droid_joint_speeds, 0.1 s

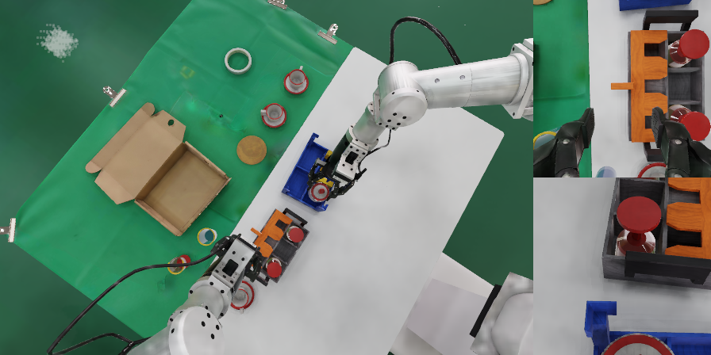R joints 51 38 -149 76 81 -60 14, 312 -74 80, -4 50 -87, 100 9 1, 58. L joints -71 -41 149 -70 -82 78 -19, 405 167 169, -1 -34 -94, -100 1 0, 53. Camera 402 84 886, 8 -13 -99, -83 -55 0

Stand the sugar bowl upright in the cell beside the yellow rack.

[-0.03, -0.05, 0.00, -0.13, 0.01, 0.04, -0.09, 0.64, 0.00, 0.00, 0.00, 0.00, 0.00, 0.00, 0.00, 0.54]
